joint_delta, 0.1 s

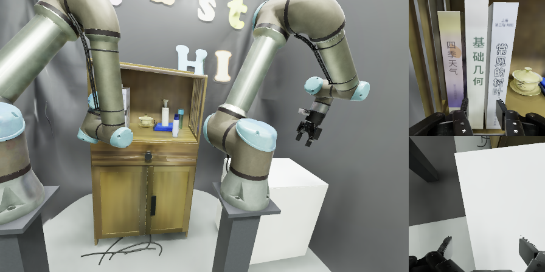R joints 18 -68 99 -109 -85 28, 314 -770 91, 3 22 -98, 99 -17 -1, 88. L joints 49 -51 135 -238 -51 164, 605 181 117, 94 1 -34, 1 -100 -1, 40. Camera -462 -28 344, 92 -26 -28, -23 -97 12

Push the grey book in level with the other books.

L483478519508515489503
